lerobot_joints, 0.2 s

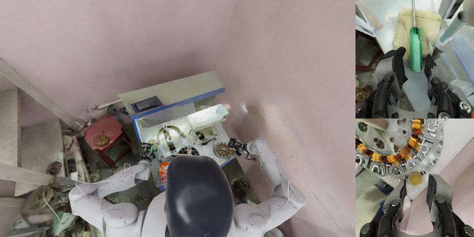R joints -34 -23 25 -73 -37 -50 39, 437 -416 23, 18 31 -93, 87 -50 0, 33. L joints 48 -31 -9 -112 16 46 -3, 423 230 27, 76 -8 -65, -12 -99 -3, 28. Camera 71 47 1184, 48 -1 -88, 1 -100 2
{"right_j1.pos": -33.7, "right_j2.pos": -23.2, "right_j3.pos": 24.9, "right_j4.pos": -72.7, "right_j5.pos": -37.0, "right_j6.pos": -50.2, "right_j7.pos": 38.9, "right_grip.pos": 27, "left_j1.pos": 48.3, "left_j2.pos": -31.3, "left_j3.pos": -9.2, "left_j4.pos": -111.6, "left_j5.pos": 15.9, "left_j6.pos": 46.5, "left_j7.pos": -2.6, "left_grip.pos": 23}

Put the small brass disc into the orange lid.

{"right_j1.pos": -34.3, "right_j2.pos": -23.3, "right_j3.pos": 24.8, "right_j4.pos": -72.7, "right_j5.pos": -37.8, "right_j6.pos": -49.9, "right_j7.pos": 38.0, "right_grip.pos": 28, "left_j1.pos": 48.3, "left_j2.pos": -31.3, "left_j3.pos": -9.2, "left_j4.pos": -111.6, "left_j5.pos": 15.9, "left_j6.pos": 46.5, "left_j7.pos": -2.6, "left_grip.pos": 23}
